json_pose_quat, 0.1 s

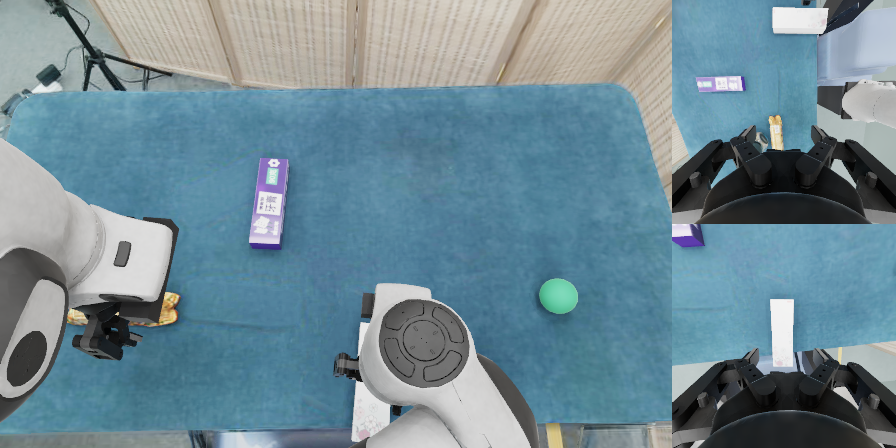R 273 -60 159, 0 -1 -100, -5 -100 1, 85. L 332 246 313, 1 2 -100, -100 2 -1, 85. Camera 220 5 843, 38 3 -92, 5 -100 -1
{"right": {"position": [0.273, -0.060, 0.159], "rotation": [0.004, 1.000, -0.024, -0.001], "gripper": 0.085}, "left": {"position": [0.332, 0.246, 0.313], "rotation": [0.010, -0.699, 0.715, 0.001], "gripper": 0.085}}

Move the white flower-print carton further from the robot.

{"right": {"position": [0.271, -0.050, 0.152], "rotation": [0.002, 1.000, -0.020, -0.001]}}
